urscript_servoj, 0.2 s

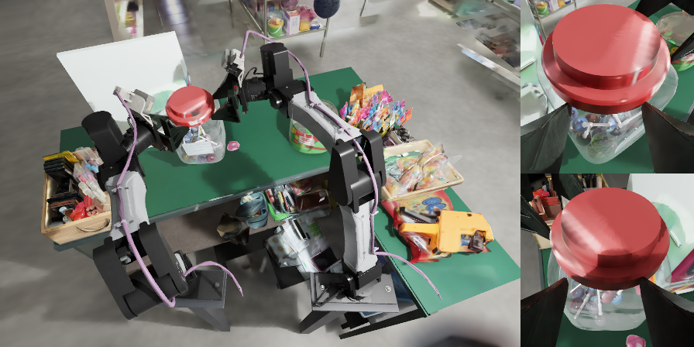R joints 28 118 108 -9 -63 -21, 404 154 292, -5 99 -14, 100 6 7, 69. L joints 29 67 46 11 60 6, 351 257 276, 85 -52 -8, -52 -85 3, 68. Camera -169 15 834, 55 2 -84, 2 -100 -1
servoj([0.4950, 2.0612, 1.8884, -0.1559, -1.1080, -0.3682]) # right
rq_move(52) # right
servoj([0.5062, 1.1618, 0.8042, 0.1987, 1.0465, 0.1074]) # left
rq_move(56) # left

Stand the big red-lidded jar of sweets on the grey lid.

servoj([0.4197, 1.9448, 1.7863, -0.1612, -1.1504, -0.3575]) # right
rq_move(56) # right
servoj([0.3773, 1.1974, 0.8948, 0.1766, 0.9973, 0.0752]) # left
rq_move(55) # left
